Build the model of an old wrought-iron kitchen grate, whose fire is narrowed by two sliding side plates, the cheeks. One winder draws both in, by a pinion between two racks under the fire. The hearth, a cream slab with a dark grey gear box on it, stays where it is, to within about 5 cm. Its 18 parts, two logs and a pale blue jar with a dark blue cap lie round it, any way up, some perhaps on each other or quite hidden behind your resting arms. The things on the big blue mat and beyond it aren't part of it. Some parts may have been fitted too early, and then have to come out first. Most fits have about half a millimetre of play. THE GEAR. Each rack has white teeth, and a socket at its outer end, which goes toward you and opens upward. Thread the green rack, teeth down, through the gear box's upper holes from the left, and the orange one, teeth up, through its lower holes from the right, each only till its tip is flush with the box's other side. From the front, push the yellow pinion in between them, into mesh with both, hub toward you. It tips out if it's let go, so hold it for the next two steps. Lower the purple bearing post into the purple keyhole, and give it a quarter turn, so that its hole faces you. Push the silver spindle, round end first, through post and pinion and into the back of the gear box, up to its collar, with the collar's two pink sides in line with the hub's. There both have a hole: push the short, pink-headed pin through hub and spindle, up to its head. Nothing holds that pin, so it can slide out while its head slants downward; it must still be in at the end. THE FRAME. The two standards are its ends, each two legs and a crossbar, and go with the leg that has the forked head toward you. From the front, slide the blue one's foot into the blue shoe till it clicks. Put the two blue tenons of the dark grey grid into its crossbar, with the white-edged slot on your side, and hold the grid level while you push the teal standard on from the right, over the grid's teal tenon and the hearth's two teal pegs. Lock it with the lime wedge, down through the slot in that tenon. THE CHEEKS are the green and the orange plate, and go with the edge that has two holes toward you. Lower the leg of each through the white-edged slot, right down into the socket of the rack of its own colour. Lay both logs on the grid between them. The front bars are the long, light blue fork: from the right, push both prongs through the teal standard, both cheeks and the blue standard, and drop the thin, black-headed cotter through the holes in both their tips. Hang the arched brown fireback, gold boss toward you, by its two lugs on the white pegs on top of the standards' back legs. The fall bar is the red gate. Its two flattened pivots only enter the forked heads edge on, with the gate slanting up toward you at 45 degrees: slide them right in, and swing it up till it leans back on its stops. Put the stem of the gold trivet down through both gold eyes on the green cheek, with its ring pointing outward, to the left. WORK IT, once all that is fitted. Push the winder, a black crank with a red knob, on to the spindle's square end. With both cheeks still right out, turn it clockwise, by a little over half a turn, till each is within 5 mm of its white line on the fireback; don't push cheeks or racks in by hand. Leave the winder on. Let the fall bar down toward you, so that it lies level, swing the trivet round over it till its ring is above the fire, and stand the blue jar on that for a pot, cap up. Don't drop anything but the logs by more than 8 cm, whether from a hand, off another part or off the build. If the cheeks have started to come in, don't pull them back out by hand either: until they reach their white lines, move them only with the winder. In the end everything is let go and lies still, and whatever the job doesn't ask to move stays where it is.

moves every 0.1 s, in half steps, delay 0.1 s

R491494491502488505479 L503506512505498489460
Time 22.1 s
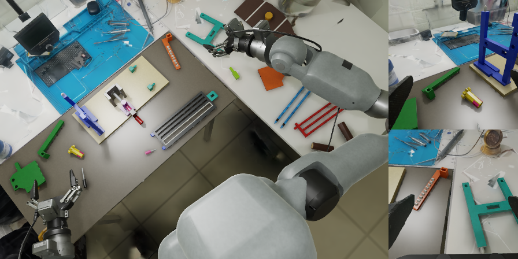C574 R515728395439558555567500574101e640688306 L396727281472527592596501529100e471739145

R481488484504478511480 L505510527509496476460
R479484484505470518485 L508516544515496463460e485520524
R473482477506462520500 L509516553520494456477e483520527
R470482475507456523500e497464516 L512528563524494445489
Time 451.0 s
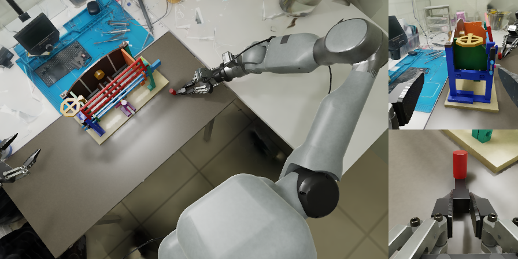C574 R488767360418556486482499598018e597655341 L382715302554518582584501445080e394661181

R500500500500500500485
R500500500500500500485
R500500500500500500485
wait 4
R501478498
R502456496
R487452485514482498490
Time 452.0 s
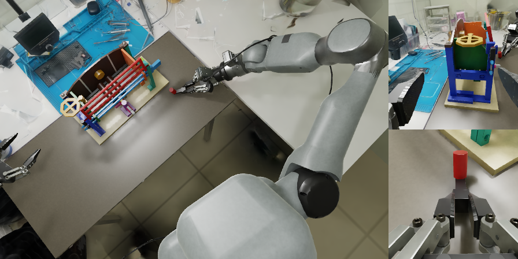C574 R488764360419556486482499598017e597653340 L382715302554518582584501445080e394661181

R474462475528464493490
R460476468536454493490
R456488466543448493490
R458496467544448492490
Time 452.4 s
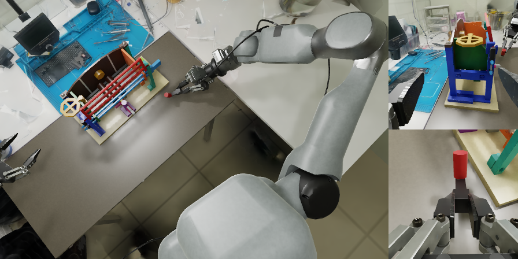C574 R483758355426564478456480588017e591645340 L382715302554518582584501445080e394661181

R454494470543448493490
R455494468543448493490
R457496469543448493490
R458494467541450493490e442472493
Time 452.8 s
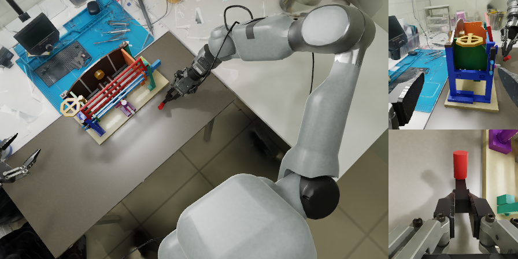C574 R475757349440576475426460554017e576637340 L382715302554518582584501445080e394661181

R459498465538452494490e443474489
R460496464536454495490
R463496465534454494490
R464496468534458494490
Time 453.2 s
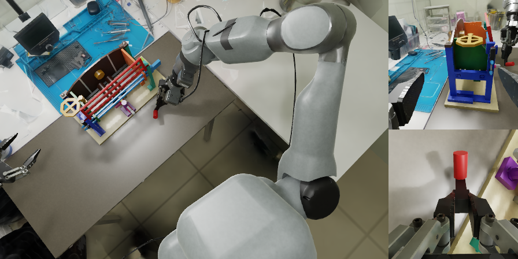C574 R467757343453586479412454513017e563631337 L382715302554518582584501445080e394661181

R465496471534460494490
R469498468532458493490
R469498468531460495490
R470498470529462494490
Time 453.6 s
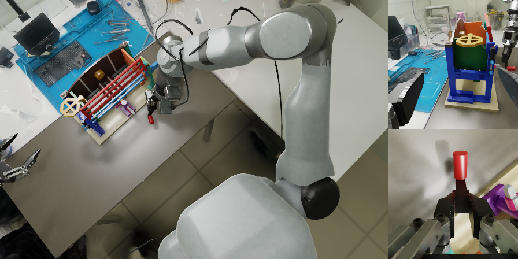C574 R460756338462592489412460475017e551625332 L382715302554518582584501445080e394661181

R472498469529462494490e467494487
R472498474529464496490e476502495
R473500468524468496490
R481504474518474495490
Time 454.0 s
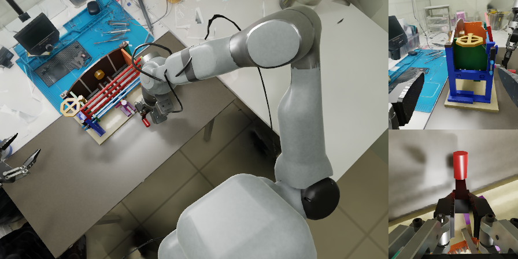C574 R454755334467594501421472445017e544623329 L382715302554518582584501445080e394661181

R487502481515478496490e489512506
R490502489512484497490e502522519
R489504482508488497490
R495504487504492497490
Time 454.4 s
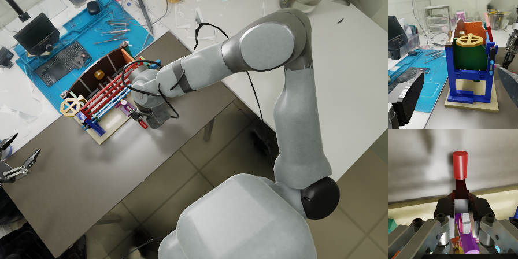C574 R451755331469595507429482432017e541624328 L382715302554518582584501445080e394661181

R500502491e503508508
R502502496e507508510
R502504496
R502504496
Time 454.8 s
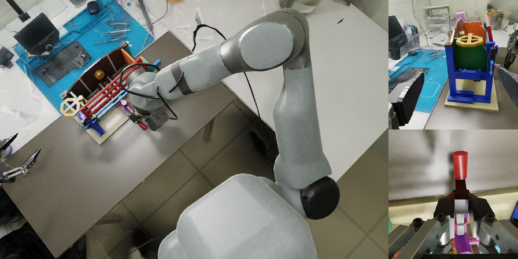C574 R450755330469595507431483430017e540625329 L382715302554518582584501445080e394661181

R501504498
R501504498
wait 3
R498500504500500496490
R497500505500500491490
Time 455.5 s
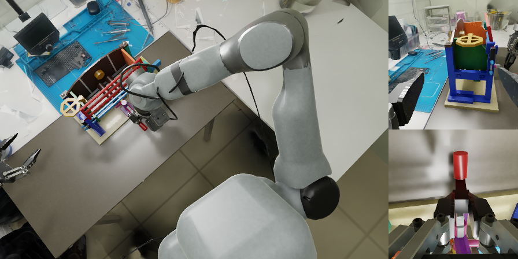C574 R450756330470595507431483430017e540626330 L382715302554518582584501445080e394661181

R494498508e504524520
R494498508e517532530
R492500503
R492498503
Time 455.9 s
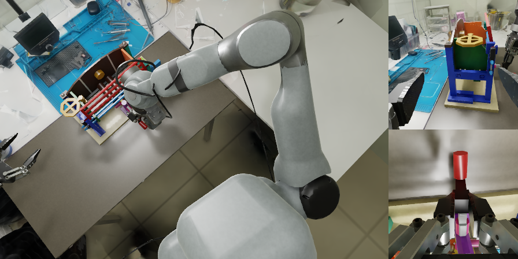C574 R450756331474596507430486430017e540629332 L382715302554518582584501445080e394661181

R493498506
R493500506e510526520
R493500506e513530524
R492500503
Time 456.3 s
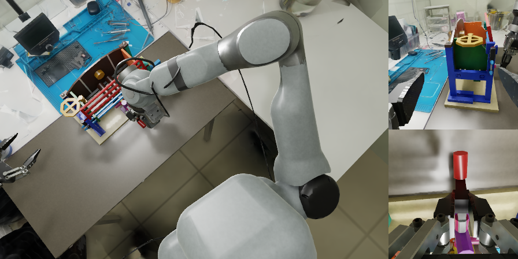C574 R448756332474596507430486430017e540632334 L382715302554518582584501445080e394661181

R490498507
R490498511
R491498509e507522514
R494498504e510524516
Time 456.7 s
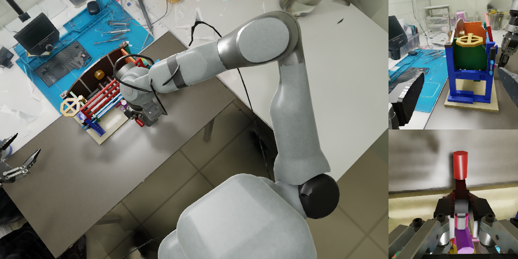C574 R447756334474596507430486430017e541634336 L382715302554518582584501445080e394661181

R496498500
R496498503
R496498505
R496498505e508516511
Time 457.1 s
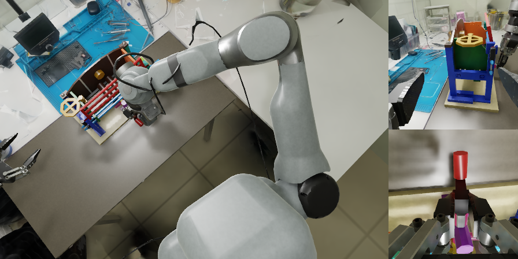C574 R446756334473596507430485430017e541637337 L382715302554518582584501445080e394661181

R496498503e509520513
hold
hold
hold
